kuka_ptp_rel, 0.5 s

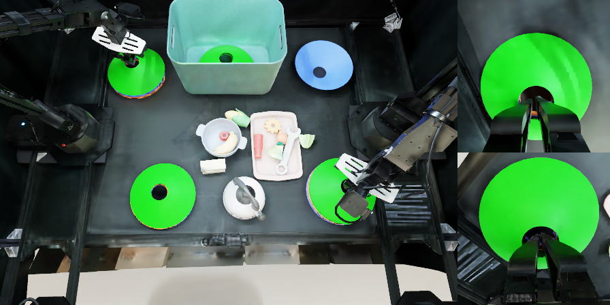R joints 49 -18 49 0 52 -1, -183 -319 71, -8 6 -99, 63 78 0, 0. L joints 55 -10 43 2 51 -18, 227 318 69, 11 -3 -99, -33 -94 -1, 0. Camera -318 18 814, 31 -1 -95, -1 -100 1

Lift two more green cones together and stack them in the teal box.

R: PTP_REL {A1 0.18, A2 0.83, A3 -0.07, A4 -0.33, A5 -0.50, A6 0.49}
R: GRIP(43.7)
L: PTP_REL {A1 0.14, A2 0.26, A3 0.16, A4 -0.01, A5 -0.40, A6 0.33}
L: GRIP(45.2)
